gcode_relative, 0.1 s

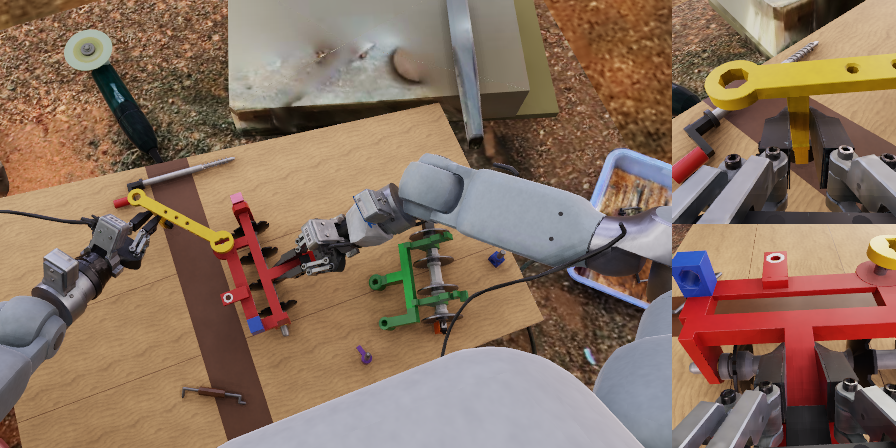R 372 9 204, 0 87 -50, 100 0 0, 18. L 549 172 193, 57 -66 -49, -77 -64 -3, 13. Camera 101 9 1213, 30 -11 -95, -35 -94 0

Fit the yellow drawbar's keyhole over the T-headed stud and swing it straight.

T1 G91 G1 X-0.3 Y0.1 Z0.0 A0.0 B0.0 C0.0 S0.0
T2 G91 G1 X-0.3 Y0.5 Z4.1 A0.3 B-1.2 C-0.3 S0.0
